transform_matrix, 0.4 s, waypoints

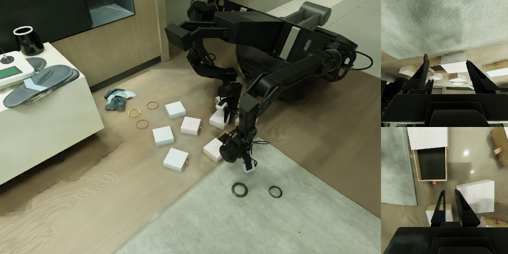R 153 85 76, 34 15 -93, 2 -99 -15, 23. L 290 245 73, -16 -30 -94, 95 -32 -6, 83. Camera 862 617 948, -45 -52 -73, -76 65 0
right matrix: 0.939 0.023 0.343 0.153 -0.030 -0.989 0.148 0.085 0.342 -0.149 -0.928 0.076; gripper: 0.023
left matrix: 0.280 0.947 -0.157 0.290 0.898 -0.316 -0.304 0.245 -0.338 -0.056 -0.939 0.073; gripper: 0.083

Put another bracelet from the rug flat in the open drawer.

right matrix: 0.939 0.029 0.343 0.148 -0.021 -0.990 0.141 0.075 0.344 -0.139 -0.929 0.074; gripper: 0.024
left matrix: 0.103 0.992 -0.070 0.255 0.986 -0.111 -0.125 0.369 -0.132 -0.056 -0.990 0.067; gripper: 0.084
